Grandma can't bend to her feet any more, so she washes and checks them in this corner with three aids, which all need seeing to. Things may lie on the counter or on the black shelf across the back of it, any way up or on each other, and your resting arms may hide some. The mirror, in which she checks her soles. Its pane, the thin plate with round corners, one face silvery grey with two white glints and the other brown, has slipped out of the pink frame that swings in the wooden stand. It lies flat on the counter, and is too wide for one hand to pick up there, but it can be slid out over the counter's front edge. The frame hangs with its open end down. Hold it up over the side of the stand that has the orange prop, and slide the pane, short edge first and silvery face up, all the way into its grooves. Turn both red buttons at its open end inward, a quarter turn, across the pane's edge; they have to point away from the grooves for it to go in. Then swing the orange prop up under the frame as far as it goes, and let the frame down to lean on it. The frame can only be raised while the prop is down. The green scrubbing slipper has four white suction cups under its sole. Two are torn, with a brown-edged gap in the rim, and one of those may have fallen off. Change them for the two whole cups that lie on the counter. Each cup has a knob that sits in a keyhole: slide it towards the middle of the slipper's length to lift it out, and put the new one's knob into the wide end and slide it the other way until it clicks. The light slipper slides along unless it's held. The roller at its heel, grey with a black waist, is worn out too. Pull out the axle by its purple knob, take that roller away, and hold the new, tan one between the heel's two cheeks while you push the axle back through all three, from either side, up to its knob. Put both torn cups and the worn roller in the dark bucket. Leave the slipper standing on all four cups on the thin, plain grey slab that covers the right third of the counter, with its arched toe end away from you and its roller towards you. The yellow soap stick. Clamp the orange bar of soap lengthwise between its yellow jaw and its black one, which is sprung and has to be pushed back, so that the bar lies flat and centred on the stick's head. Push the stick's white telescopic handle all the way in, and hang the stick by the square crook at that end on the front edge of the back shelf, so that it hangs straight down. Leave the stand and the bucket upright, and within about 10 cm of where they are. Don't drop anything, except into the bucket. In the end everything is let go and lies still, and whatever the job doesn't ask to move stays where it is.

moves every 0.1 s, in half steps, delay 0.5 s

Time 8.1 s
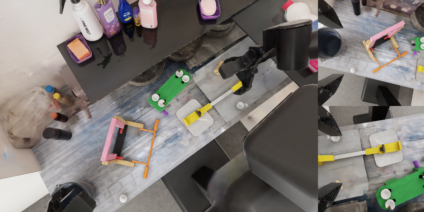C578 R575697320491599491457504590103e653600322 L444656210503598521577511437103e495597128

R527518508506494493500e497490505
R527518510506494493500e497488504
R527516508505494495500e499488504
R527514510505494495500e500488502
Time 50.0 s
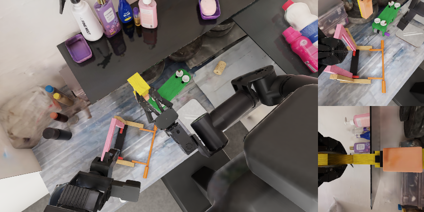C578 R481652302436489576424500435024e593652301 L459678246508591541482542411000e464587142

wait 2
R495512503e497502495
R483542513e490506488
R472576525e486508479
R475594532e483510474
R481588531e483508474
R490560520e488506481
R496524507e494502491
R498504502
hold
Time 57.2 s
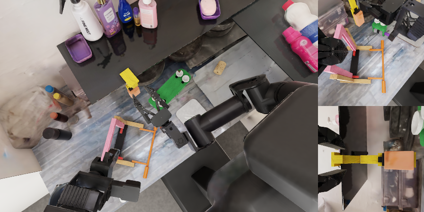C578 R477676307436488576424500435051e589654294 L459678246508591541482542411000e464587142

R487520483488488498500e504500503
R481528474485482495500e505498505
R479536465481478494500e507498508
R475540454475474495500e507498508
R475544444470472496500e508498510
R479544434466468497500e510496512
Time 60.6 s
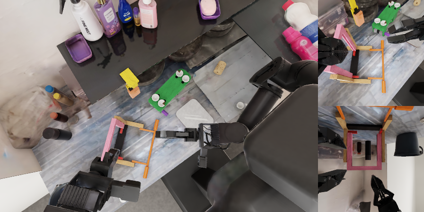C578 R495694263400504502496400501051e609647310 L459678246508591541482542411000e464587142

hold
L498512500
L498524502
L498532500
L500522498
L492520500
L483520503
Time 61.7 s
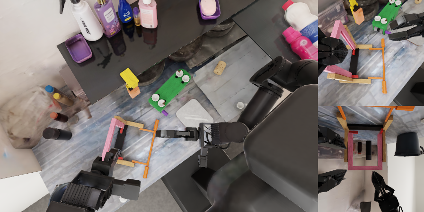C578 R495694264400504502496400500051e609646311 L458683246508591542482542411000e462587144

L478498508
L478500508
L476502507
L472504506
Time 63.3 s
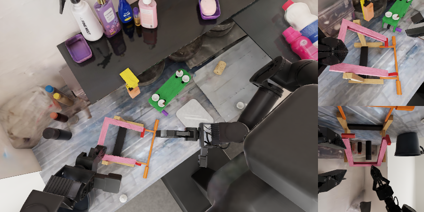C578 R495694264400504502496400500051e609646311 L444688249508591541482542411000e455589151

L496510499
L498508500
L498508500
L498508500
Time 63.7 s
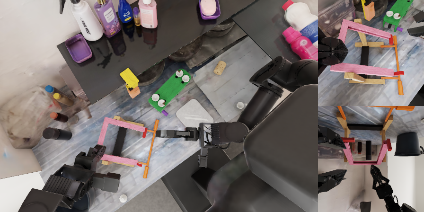C578 R495694264400504502496400500051e609646311 L443689250508591542482542411000e454589152

L498508500
L498508500
L498508500
L496508499
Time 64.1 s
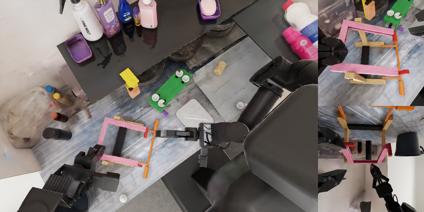C578 R495694264400504502496400500051e609646311 L442690250508591542482542411000e454590153

L496508499
L498508500
L498508500
L498508500
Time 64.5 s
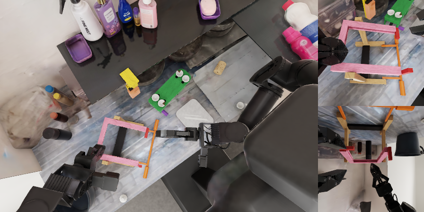C578 R495694264400504502496400500051e609646311 L442691250508591542482542411000e453590153

L498506498
L500504498
L500504498
hold
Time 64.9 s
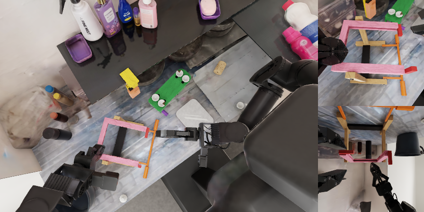C578 R495694264400504502496400500051e609646311 L441692250508591542482542411000e453590154

hold
hold
hold
hold
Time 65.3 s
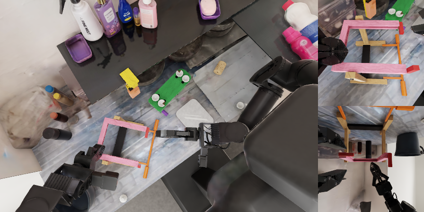C578 R495694264400504502496400500051e609646311 L441692250508591542482542411000e453590154

hold
hold
hold
hold
R480506500499500504500e486508491
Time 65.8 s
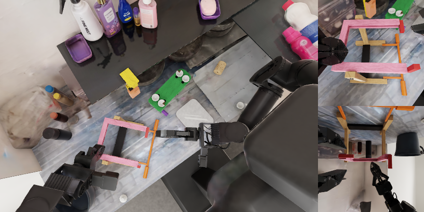C578 R495694264400504502496400500051e609647311 L441692250508591541482542411000e452590154

R442516504500500510500e460518477
R433518508501500513500e453520472
R462508506501500506500e473510484
R492504500
R501502496
R501502496
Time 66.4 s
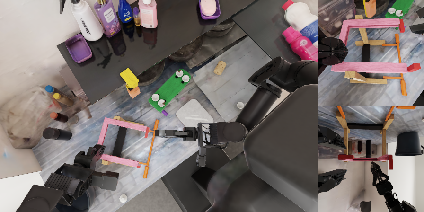C578 R492695264400502502498400501051e608647310 L441693250508591541482542411000e452590154

hold
hold
hold
R500502498500500500460
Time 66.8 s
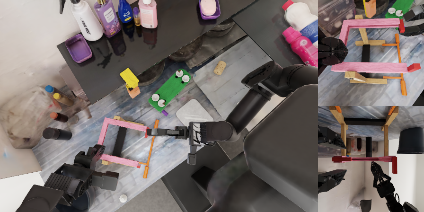C578 R485696265400497502503400500051e602649307 L441693250508591541482542411000e452590154

R500502498500500500460
R502500498500500500460
R502500500500500500475
R500502500500500500483
R500500500500500500483
R502500500500500500483
R502498500483500503490
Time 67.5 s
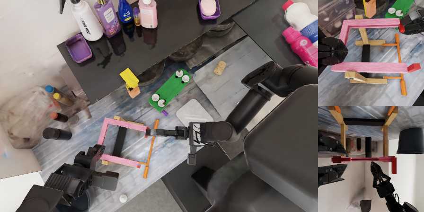C578 R485697265400497502503400500021e602649307 L441693250508591541482542411000e452590154

R502496500468500506490
R499492504462500506489
R501494504462500506490
R501496504461500508490
R500500500500500500490
R500500500500500500490
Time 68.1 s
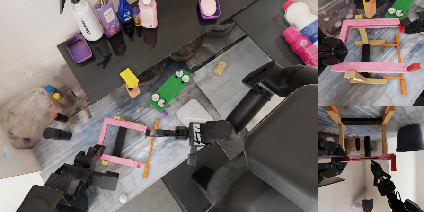C578 R486696265400496502504400508011e603649307 L441693250508591541482542411000e452590154

R500498500491500502490
hold
hold
hold
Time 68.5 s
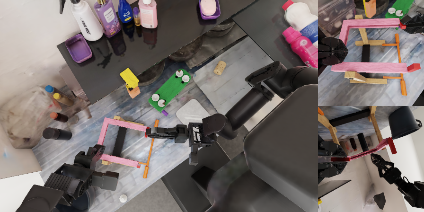C578 R486695265400492502508405531010e605650306 L441693250508591541482542411000e452590154

hold
R500496502485500503490
R502492502468500506490
R501492504464500507490
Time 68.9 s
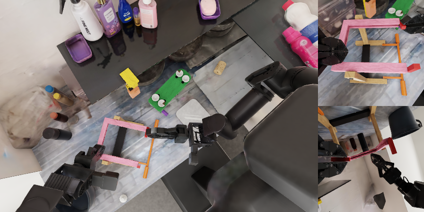C578 R486695265400492503509406532010e605650306 L441693250508591541482542411000e452590154

R501492504464498507490
R501494504463498509490
R501494506463500509490
R501494506464500507490
R501496506464500507490
R501496506464500507490
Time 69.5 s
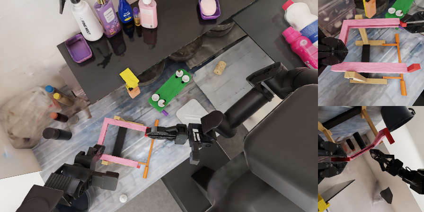C578 R486694265401489504512415552010e606650305 L441693250508591541482542411000e452590154

R501496506464500507490
R503496507466500507490
R503498507465500509490
R502498509463500509490
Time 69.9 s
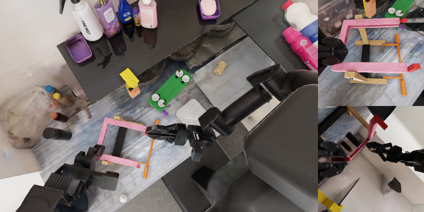C578 R486692266401485507516433572010e605651303 L441693250508591541482542411000e452590154

R500498508464500507490
R500498508464500507490
R500498508464500507490
R500500508463500509490
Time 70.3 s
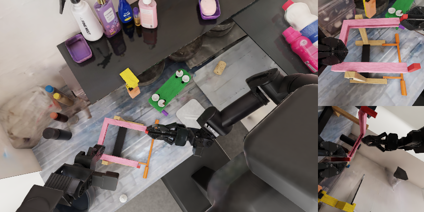C578 R486692267402482511518455587010e603653300 L441693250508591541482542411000e452590154

R500500508463500509490
R501500504479500504526
R500500502494500501526
R500500500500500500523
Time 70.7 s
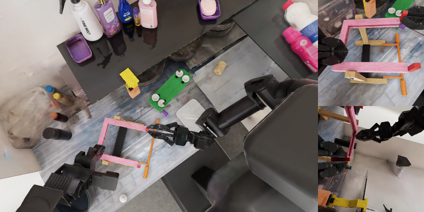C578 R486691269403480515519481596010e601655295 L441693250508591541482542411000e452590154

R500500500500500500510
hold
hold
hold
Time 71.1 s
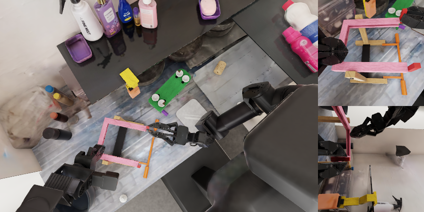C578 R487691270404480519519500598019e598657290 L441693250508591541482542411000e452590154

hold
R524486495
R549470492
R544456495497500485534
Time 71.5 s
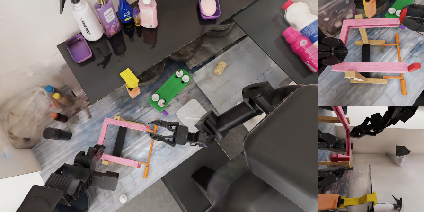C578 R487691270404480519519501598035e599657291 L441693250508591541482542411000e452590154

R527446497494500470534
R520426494492498468527
R520426494492498468511e567450561
R513450497495498483500e539472531
R506474501
R501500504
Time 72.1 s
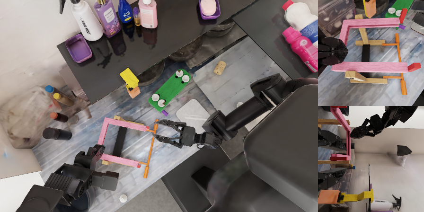C578 R493686269403488520520500598051e609654298 L441693250508591541482542411000e452590154

hold
hold
R499504504e500500502
R499508506496502497500e497498505
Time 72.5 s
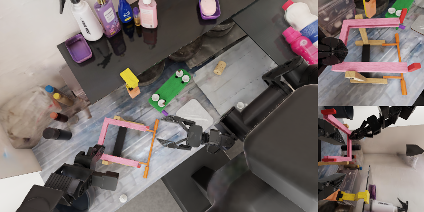C578 R496675268402506519519501598069e620646308 L441693250508591541482542411000e452590154

R498516510491502494500e492496509
R498520512488502491500e489492514
R496528518486504487500e484490519
R497534522483506484500e479488522
R499538524481506484500e478484526
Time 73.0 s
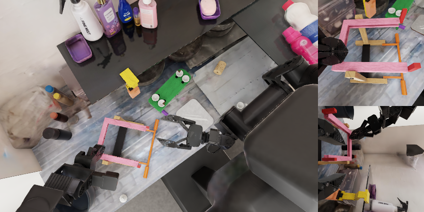C578 R496676269402507519520501598070e620646309 L441693250508591541482542411000e452590154

R502546529482508480500e476482528
R507552534481510476500e473478529
R511556537481510476500e473476531
R518560543483512474500e473474533
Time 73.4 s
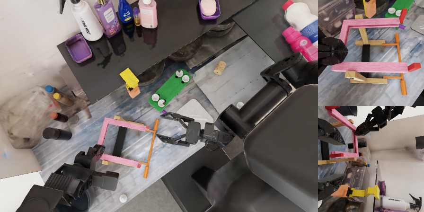C578 R496682272404517522523508597070e618644312 L441693250508591541482542411000e452590154

R525564546484514470500e471472533
R531564549486516469500e473468531
R536562552488518469500e473468531
R544560554488518469500e473466529
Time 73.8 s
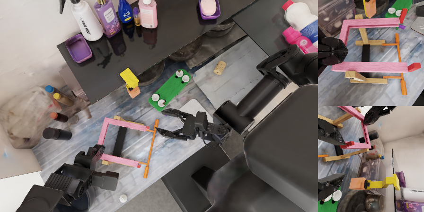C578 R497693279410536524532518593070e613640317 L441693250508591541482542411000e452590154

R552556556490518469500e476464528
R555548559494520470500e478464526
R556542555496520471500e479468522
R554534552497518473500e481468521
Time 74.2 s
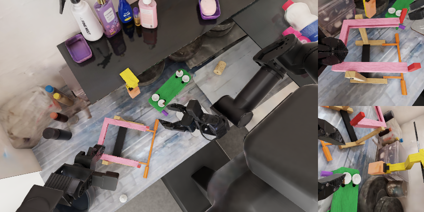C578 R504709290426561529550520584070e607634324 L441693250508591541482542411000e452590154

R551528547499516477500e486470518
R546522542498514479500e488474516
R540516533499512484500e491478512
R527508526500508488500e492484509
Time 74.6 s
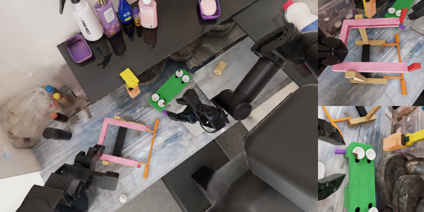C578 R515720300445577533564514576070e604628329 L441693250508591541482542411000e452590154

R518506514500504492500e495490505
R507502506e498496502
hold
hold
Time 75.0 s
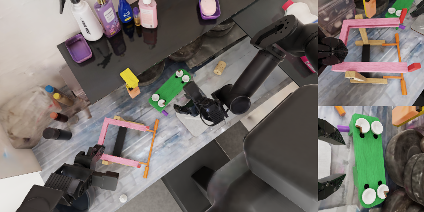C578 R525726309463585537574503567070e601623332 L441693250508591541482542411000e452590154

hold
hold
hold
hold
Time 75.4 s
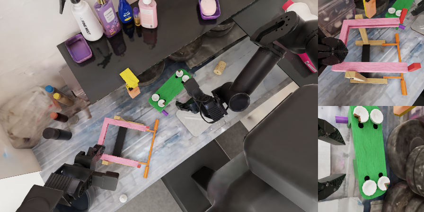C578 R528727312468587538576500565070e600621333 L441693250508591541482542411000e452590154

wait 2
R500504500
R500506500
R500506500
R500506500
R500506500
R500506500
R500504500
R500504500
R500506500
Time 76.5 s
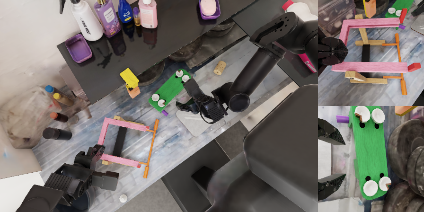C578 R528727312468587538576500565070e600622333 L441693250508591541482542411000e452590154

R500506500
R500506500
R500506500
R500506500
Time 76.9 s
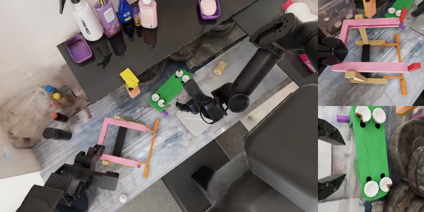C578 R529728312468587538576500565070e600622332 L441693250508591541482542411000e452590154

R500506502
R500506502
R502506500
R502506500
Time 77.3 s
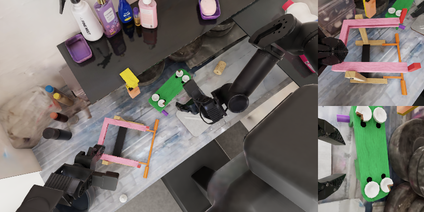C578 R528729311468587538576500565070e599623332 L441693250508591541482542411000e452590154

R500506500
R500506500
R500506500
R500506500
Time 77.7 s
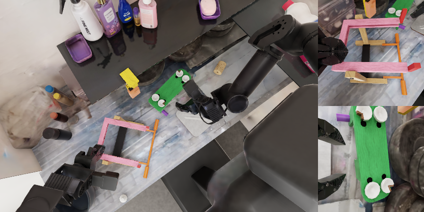C578 R528730312468587538576500565070e599623332 L441693250508591541482542411000e452590154

R500506500
R500504500
R500504502
R500506502
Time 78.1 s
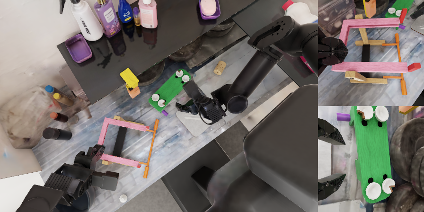C578 R529731311468587538576500565070e599624331 L441693250508591541482542411000e452590154

R500506500
R500506500
R500506500
R502506500
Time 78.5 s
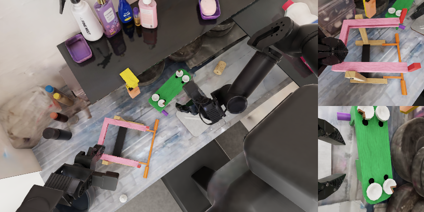C578 R528732311468587538576500565070e599624331 L441693250508591541482542411000e452590154

R500506500
R500506500
R500506500
R500506500
